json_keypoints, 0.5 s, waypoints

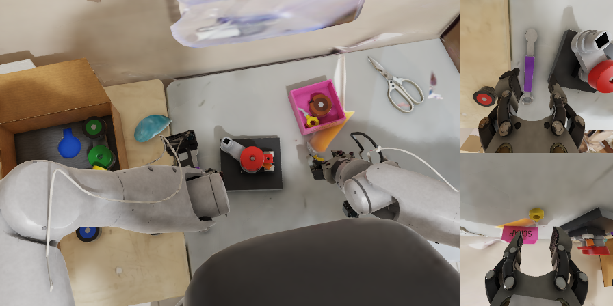R 380 -221 42, 45 14 -88, -29 96 0, 56. L 381 71 56, 34 -1 -94, 12 -99 5, 52. Camera 183 36 1088, 23 -4 -97, -16 -99 0
{"right": {"points": [325.8, -237.7, 147.6, 390.6, -257.7, 41.5, 368.8, -184.9, 41.7]}, "left": {"points": [339.2, 72.1, 168.3, 385.0, 35.6, 57.6, 376.1, 107.1, 53.8]}}

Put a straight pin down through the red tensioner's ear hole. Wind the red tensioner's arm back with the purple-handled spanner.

{"right": {"points": [325.6, -236.2, 147.3, 390.2, -256.5, 41.2, 369.1, -183.9, 41.4]}, "left": {"points": [331.0, 86.7, 150.5, 377.1, 49.8, 40.1, 378.1, 121.7, 39.9]}}
